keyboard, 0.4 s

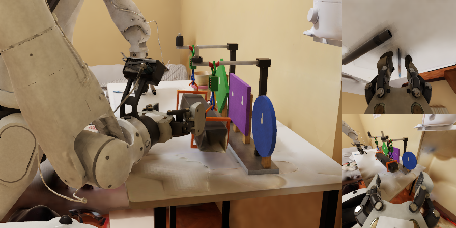R 20 230 775, 55 -7 83, 83 -2 -55, 100. L -136 430 1736, 0 100 0, -34 0 -94, 30. Camera 445, 0 29 96, 100 0 0

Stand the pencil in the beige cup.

R> x1 L> d1 f3 x30
